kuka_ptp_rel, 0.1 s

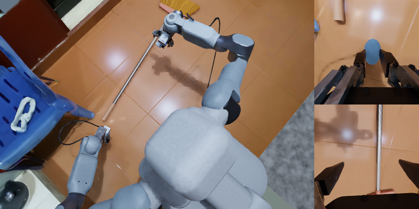R joints -38 29 -5 81 -27 2 -64, 484 -466 216, 24 1 -97, 95 18 24, 100. L joints 17 -34 60 -95 -22 39 26, 364 214 105, 11 -17 -98, -97 -23 -7, 23. Camera 97 23 1435, 11 -13 -99, -76 -65 0

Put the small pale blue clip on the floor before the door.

R: GRIP(101.4)
L: PTP_REL {A1 -2.52, A2 -2.74, A3 4.03, A4 -0.30, A5 -6.49, A6 0.61, A7 -6.47}
L: GRIP(0.0)
